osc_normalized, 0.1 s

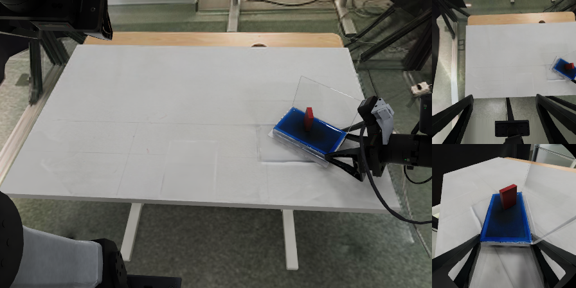R 312 -96 28, 41 78 -47, 84 -52 -13, 85. L 278 351 314, 49 -1 -87, -3 -100 0, 98. Camera -80 126 546, 59 6 -80, 6 -100 -3

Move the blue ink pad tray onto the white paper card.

[0.000, 0.001, -0.010, 0.000, 0.000, 0.000, -0.60, 0.000, 0.000, 0.000, 0.000, 0.000, 0.000, -1.00]
